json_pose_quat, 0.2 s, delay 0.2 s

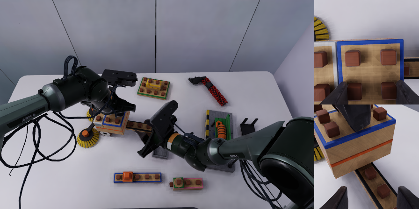R 301 6 112, 58 66 -47, 76 -65 1, 45. L 351 102 142, 26 -6 -96, -19 -98 1, 45. Camera 2 -33 704, 55 -1 -83, -2 -100 0
{"right": {"position": [0.301, 0.006, 0.112], "rotation": [0.208, -0.779, -0.362, -0.468], "gripper": 0.045}, "left": {"position": [0.351, 0.102, 0.142], "rotation": [0.016, 0.987, -0.092, 0.133], "gripper": 0.045}}

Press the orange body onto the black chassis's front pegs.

{"right": {"rotation": [0.208, -0.779, -0.361, -0.468], "gripper": 0.046}, "left": {"position": [0.332, 0.113, 0.112], "rotation": [-0.007, 0.992, -0.091, 0.090], "gripper": 0.000}}
